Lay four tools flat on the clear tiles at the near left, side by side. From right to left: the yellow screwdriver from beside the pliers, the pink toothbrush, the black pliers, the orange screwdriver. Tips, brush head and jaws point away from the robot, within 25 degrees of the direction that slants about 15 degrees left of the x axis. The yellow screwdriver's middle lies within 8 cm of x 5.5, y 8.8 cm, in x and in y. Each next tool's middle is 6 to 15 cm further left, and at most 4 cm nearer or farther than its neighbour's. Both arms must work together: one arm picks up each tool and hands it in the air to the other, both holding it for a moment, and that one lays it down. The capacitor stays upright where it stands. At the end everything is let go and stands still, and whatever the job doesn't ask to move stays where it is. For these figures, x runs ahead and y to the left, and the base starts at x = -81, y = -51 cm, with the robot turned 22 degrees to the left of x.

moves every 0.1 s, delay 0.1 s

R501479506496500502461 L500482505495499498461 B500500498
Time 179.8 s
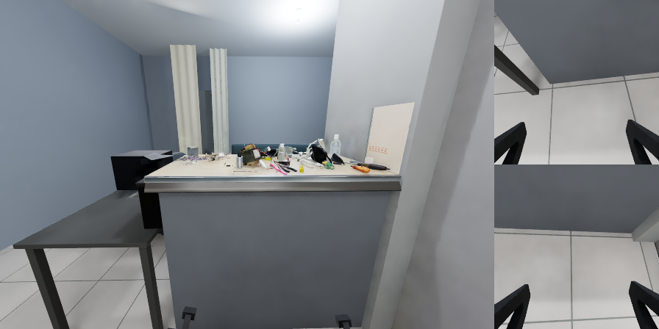C514 R586699365507564576599488501089e577663216 L444693369493560579599515498089e450663218 E500513

R502458513492501503461 L497465509490499496461
R504440521492501503474 L497446517490499495474
R508434525493502503495 L490446517493498496494
R510456515495501500500e629453537 L493461513494498499500
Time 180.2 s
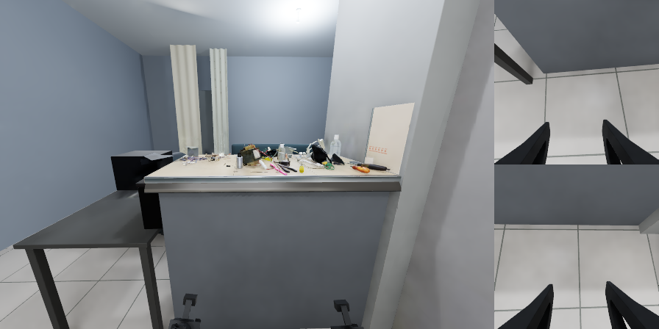C513 R585684367502572570600495502048e583660220 L447680368496570572600508498047e449660222 E500513

R513458510489501500500e643441547 L491464507488499499500e354441546
R515449510484502501500e648425563 L487456507483498498500e348425563
R515432514482502502500e647411577 L485441510480498497500e350411577
R519416516479502502500e642398588 L481427512477497497500e355398587
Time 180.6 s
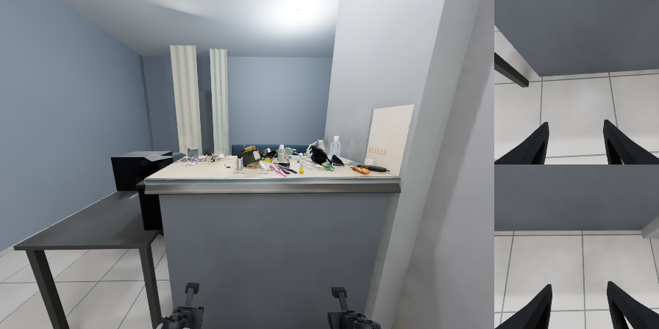C513 R583678371499573568600499502049e602655228 L450675372500571570600503497048e431655229 E500513

R523426511480502500500e628400578 L477437506478497498500e369400577
R525422507480503499500e617397576 L475432502477497499500e380397574
R527435501481503498500e603403563 L471443497479496501500e394403562
R528428500482503497500e597396562 L470435497480496502500e399393562
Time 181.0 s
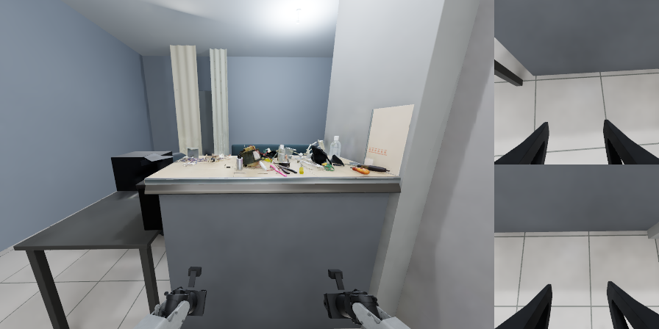C513 R581665375495577564600503504049e621644241 L453664376504576565600498496048e412645242 E500513

R528421500485504497500e602370563 L469427497483496503500e392365563
R527432498487504496500e588380552 L469437496486496503500e407375553
R527427497488504496500e585366551 L469430494487495503500e411363550
R528421495489505496500e582352549 L466423493487494503500e415350548
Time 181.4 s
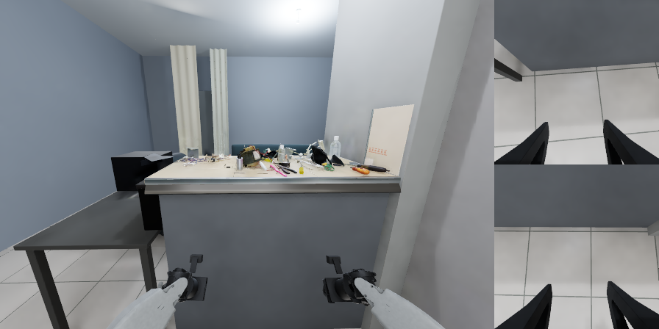C513 R579654377493581558600504506049e636629253 L454654378506580559600497493048e397629254 E500513

R531430494490506496500e572362541 L463432493489493503500e425361539
R533439493491507496500e564372533 L462441492490492503500e434371531
R535430493491508497500e559369530 L460432491490491503500e438368528
R537438492492509497500e553378524 L458439491491491503500e445378522
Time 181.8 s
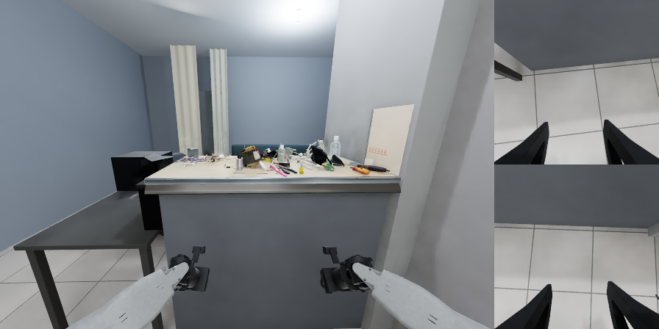C513 R576645378492583556600503509049e645614261 L456645378507582556600498491048e388614262 E500513

R537427493492509497500e549371523 L458428492491490503500e449373521
R537434493493509497500e544381518 L459435492492490502500e455383516
R537442494494509497500e539392514 L460443493493490502500e460394511
R536434496494509498500e535393514 L461435495494490502500e463395511
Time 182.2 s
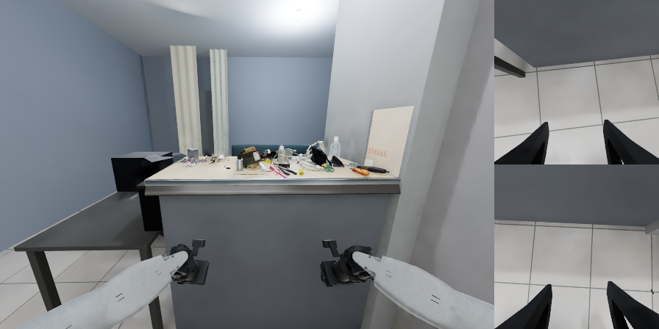C512 R582635379492584553599503510049e657598269 L460636378505584554600499492048e389598266 E500513

R533426496494509498500e532385514 L464427495494491502500e467390510
R531433496495509498500e528395511 L467434495495492501500e471399507
R528420498496508498500e525389511 L469422497495492501500e474394507
R528427498496508498500e522398508 L470428498496492501500e477403504
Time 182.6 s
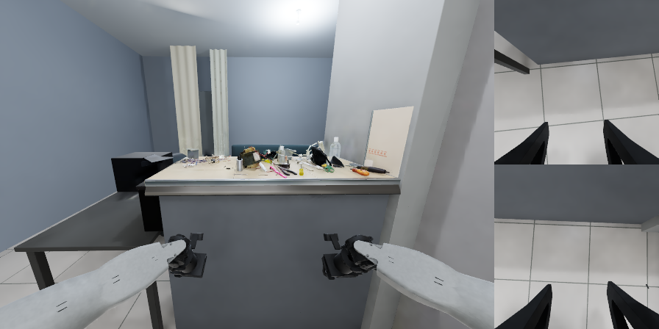C512 R583629379493586551600502509049e661586272 L458629377504586551600500494048e385586269 E500513

R528435498497508499500e520408505 L471436498497492500500e479412502
R526424499497508499500e517403504 L472426499497493500500e482409501
R525431499498508499500e515414502 L474433499498493500500e484420499
R522420500498507499500e513414500 L476422500498493500500e486417498
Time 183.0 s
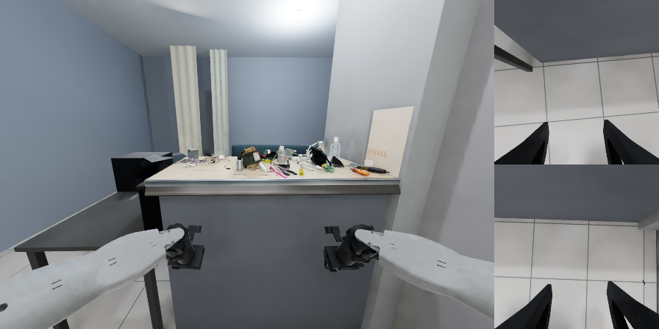C512 R584622379495587549600502508049e663575275 L457622377502587549600500495048e382574271 E500513

R521428501498507499500e510416500 L479430500499494500500e489421498
R518419502498506499500e509418499 L481421502499494500500e491421497
R517431503499506499500e506426499 L483434502499495500500e493430497
R513427503499505499500e505430498 L486431502499496500500e495434497
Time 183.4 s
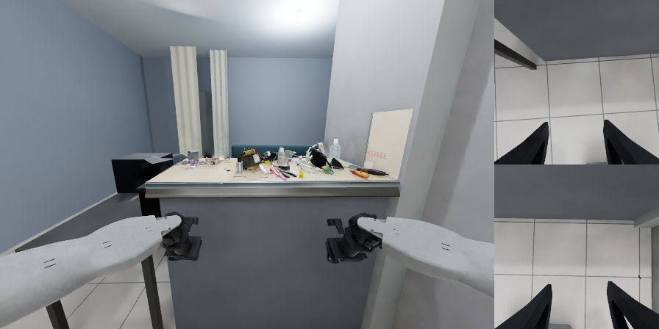C513 R579614378496588548600501505049e656565275 L448614379502588547600500496048e373564274 E500513

R510427505502502500500e504438498 L489429505501498499500e496441496
R507445505501502500500e501450500 L492446505500497500500e498453499
R506469504499504499500 L494471503
R504474502499502498500 L497475501498498501500
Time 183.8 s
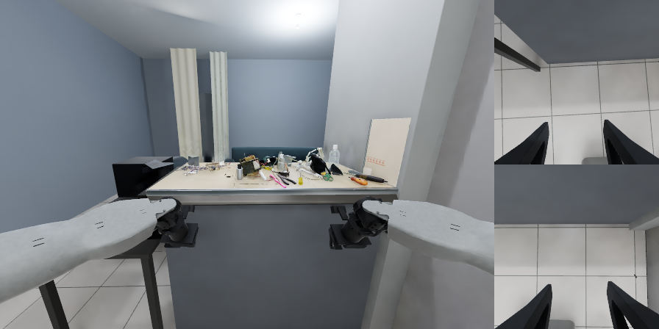C513 R583604376497587549600503502049e658557270 L448603378502588548600500496048e373557273 E500513

R504482500497502498500 L498483499
R500465503500500499500 L499466502
R500471503499502499500 L500472502
R501466503500501499500 L500464503499499500500
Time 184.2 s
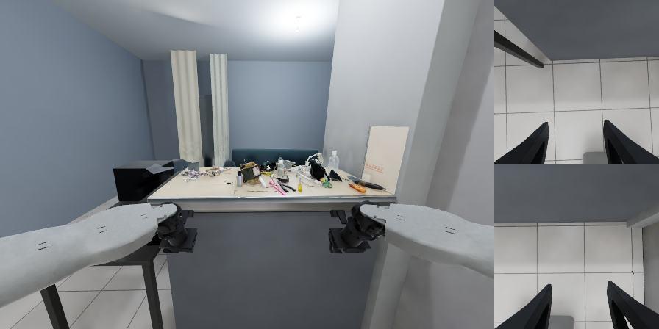C513 R581608379498588547600502501049e655558274 L444609381501589546600500497048e371559276 E500513

R502475502498502499500 L500474502
R502467503500501499500 L500466502
R502475502498502499500 L500474502
R501467503500500499500 L499466502
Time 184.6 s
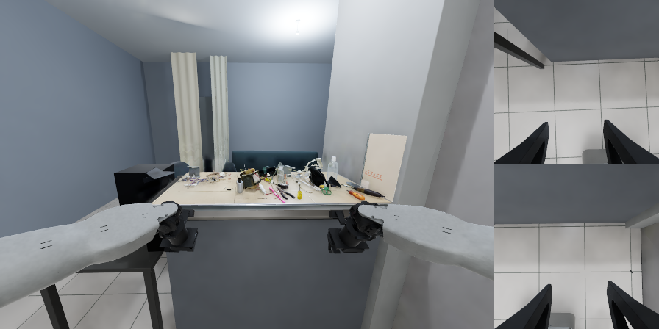C514 R582609380497588547600502503049e659559276 L447609380500589546600500499048e375559274 E500513

R501475502497502499500 L499475501
R502468503500501499500 L499467501499499500500
R502476502497503499500 L500475501
R502467503500500499500 L500466503
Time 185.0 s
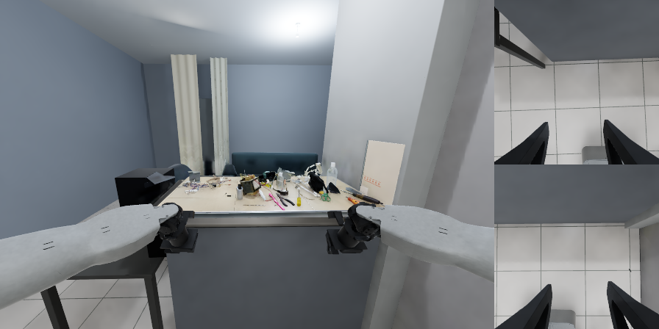C514 R580612379497589546600502503049e657561276 L446612379500589545600500498048e374561274 E500513

R501475502497502498500 L499475502
R501467503500501499500 L499466502499499500500
R501474502499501499500 L499475501
R503484501497503499500 L500483502
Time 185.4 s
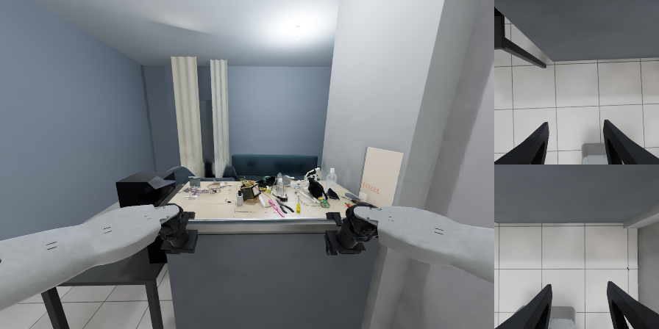C513 R580608381497589545600502503049e656556278 L446608382501590544600500498048e374556277 E500513

R502475502499501499500 L500474502
R502479501498502498500 L500480500
R501468502500501499500 L500467501499499499500
R501472503499502499500 L499474502
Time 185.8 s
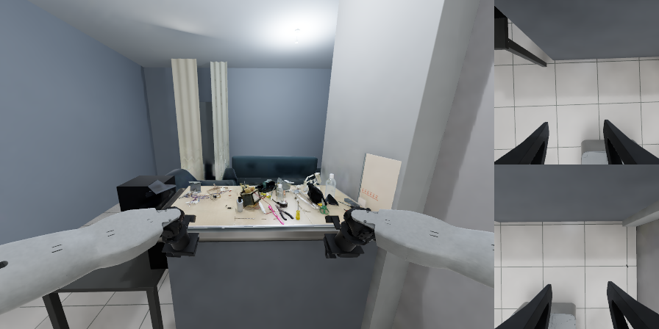C514 R579618381497590543600501503049e656564279 L446618381500590543600500499048e376564276 E500513

R501465504500500500500 L500466503
R502473503498502499500 L499476502
R502469502500501499500 L500467502499500500500
R502476502498502498500 L499475501
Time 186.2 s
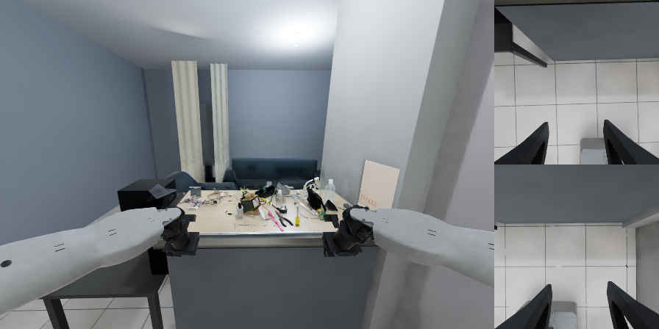C513 R577614380497590543600502502049e653560278 L445614381501591543600500498048e373561277 E500513

R501467503500500499500 L500467502
R500473503498502499500 L500475502
R501467503500501499500 L500466502499499500500
R502476502497503498500 L499475502
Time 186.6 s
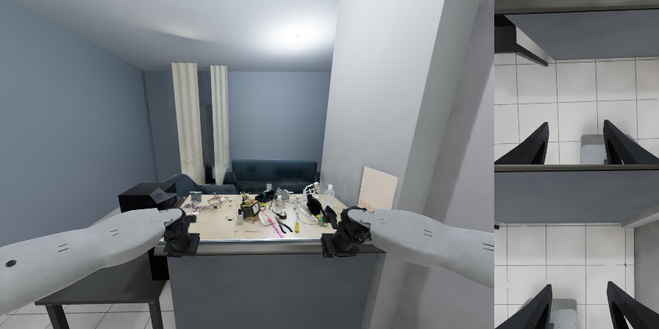C514 R577618382497590543600502502049e652563279 L446618384501591541600500497048e374564280 E500513

R502468502500501499500 L500467502
R502475502497503499500 L500475501
R502467503500500499500 L499466502
R501476501497502498500 L500474502
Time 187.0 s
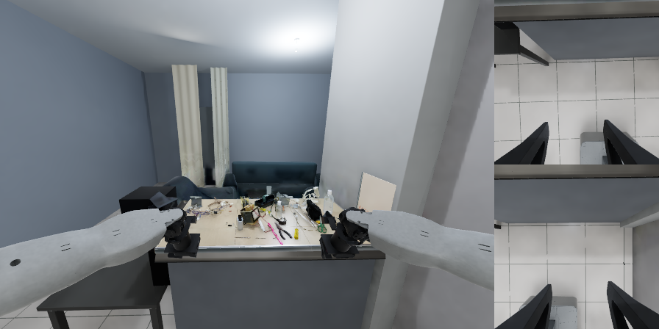C514 R576618383497591542600502503049e652563282 L446618383500591541600500499048e375564279 E500513

R501467503500500499500 L500467502499499500500
R502475502499501499500 L500475501
R503484501498503499500 L500485501
R503476502499502499500 L499475502
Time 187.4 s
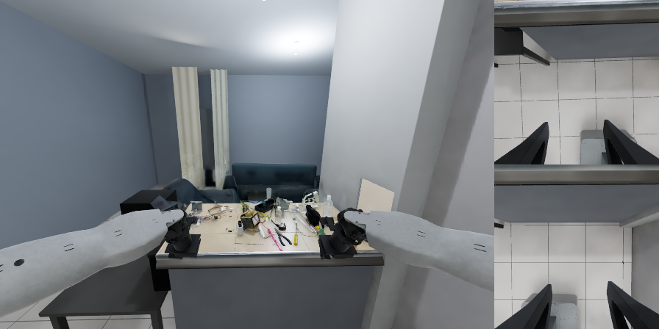C513 R573620378497591542600502502049e648564276 L443620379500592540600500498048e373564276 E500513

R501480501498502498500 L500479500
R501468503500500499500 L500467502499500499500e501461502
R501472503498502499500 L499474503e501464502
R503483502 L499480503
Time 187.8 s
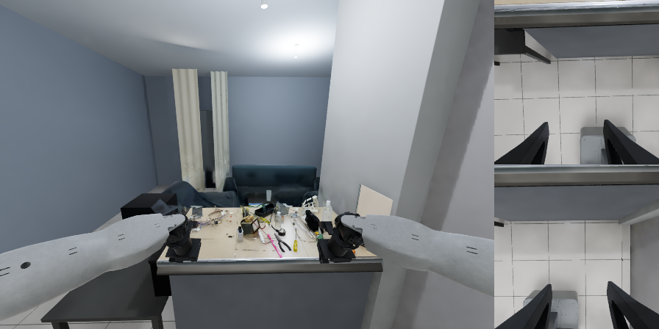C514 R578627382498592540600502502049e654569282 L450628382500593538600500499048e380569280 E500513

R504493501498502498500 L500487503
R503499499 L500496499e500498500
R503499500e501502499 Le500504499
R503498502e502504498 L499504499
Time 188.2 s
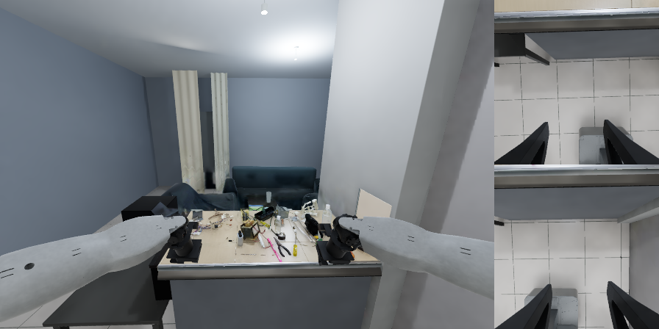C514 R574629382498592538600501501049e649568283 L446628383501592539600499499048e376568279 E500513

R503498502e502505498 L498502500
R503500501e502506498 L500495503
Re502507497 L501493503
Re502507497 L500498501
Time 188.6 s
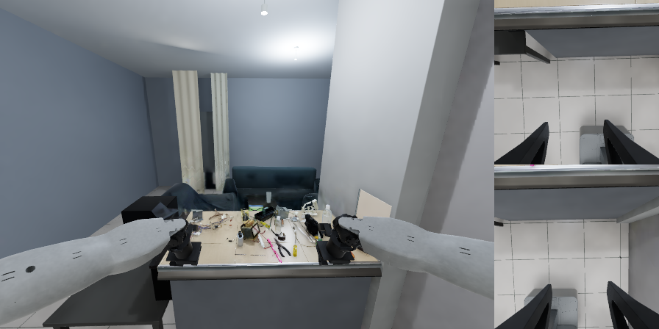C514 R574629382499592539600501501049e649568283 L445630382501592538600500499048e376569279 E500513

Re502507498
Re502507498
Re502507498
E485657
E485657
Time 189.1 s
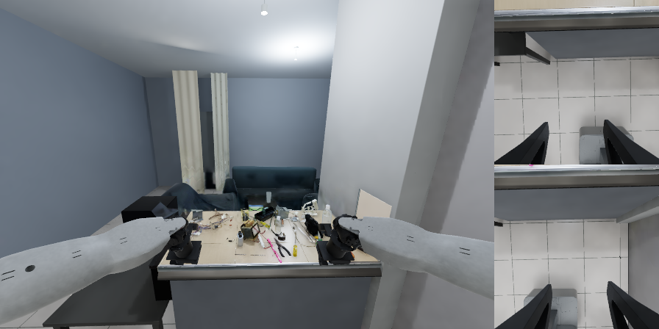C514 R575629382499592539600501501049e649568283 L445629383501592539600500499048e376569279 E500517

E490618
E498543
hold
hold
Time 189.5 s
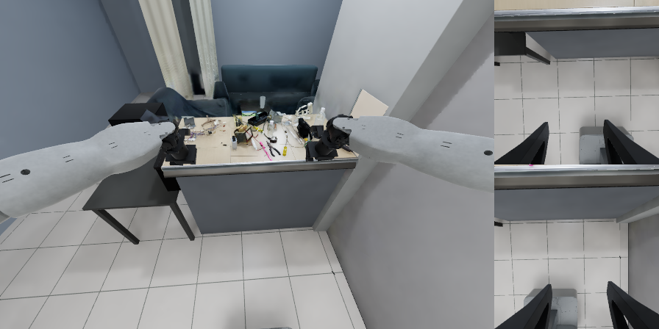C545 R569624382498592538600501505049e647563286 L440624378499592539600500503048e375563272 E497545

hold
B505501500
B509502500
B514503500
B518504500
B520505500
